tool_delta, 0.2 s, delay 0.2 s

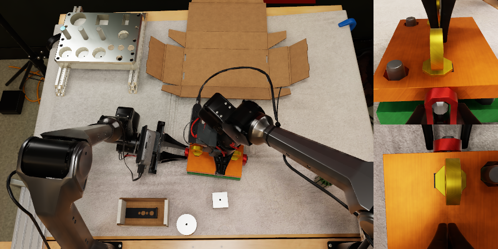R 19 792 239, -25 97 2, 13 1 99, 0. L -65 827 252, 95 27 -14, -14 -2 -99, 22. Camera 853, -6 93 37, 100 7 0

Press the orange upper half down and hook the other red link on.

R499499497501499500500 L503499500499501500478
